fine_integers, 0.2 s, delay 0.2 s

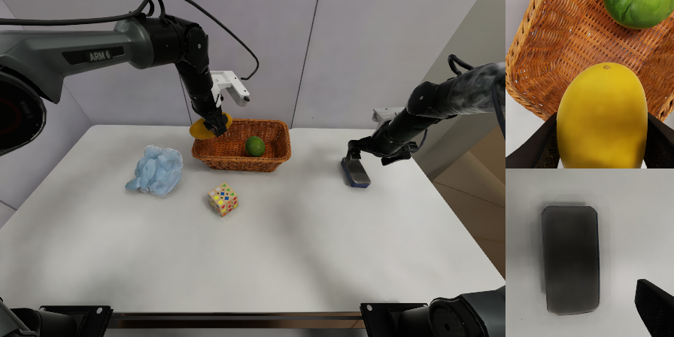R 378 -349 89, 26 -1 -97, -1 -100 1, 99. L 435 80 165, 30 -7 -95, -83 -50 -23, 56. Camera 0 -10 483, 66 -3 -75, -1 -100 2
37782,-34916,8903,31079,-104,4055,9894,43478,8034,16490,-26003,15175,-4567,5553

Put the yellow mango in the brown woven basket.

37731,-35038,8624,31092,-139,3938,9936,48620,5629,7955,-27600,11904,-4485,1492
